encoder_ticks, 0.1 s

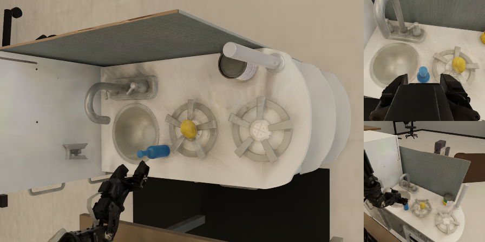R joints 12 18 71 1 -45 1, 237 45 131, 70 13 -70, 18 -98 0, 56. Camera 354 -496 748, -1 56 -83, 0 -83 -56
2189,2251,2859,2062,1540,2057,56

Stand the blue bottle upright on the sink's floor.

2186,2258,2857,2053,1534,2062,56
